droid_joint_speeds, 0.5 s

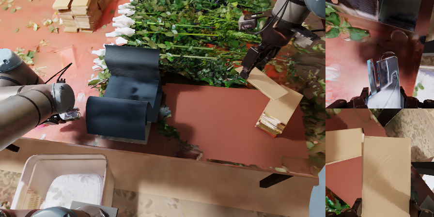R joints 86 -79 92 -86 -78 -51, 497 -149 235, -25 24 -94, -67 65 35, 77. L joints 100 -90 132 -131 -91 -92, 361 503 78, 0 0 -100, -98 -22 0, 52. Camera 71 2 757, 46 16 -87, 16 -98 -9

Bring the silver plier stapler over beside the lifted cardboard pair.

[0.00, 0.00, 0.00, 0.00, 0.00, 0.00, 0.31, -0.01, -0.10, -0.07, 0.17, 0.00, 0.14, 0.52]
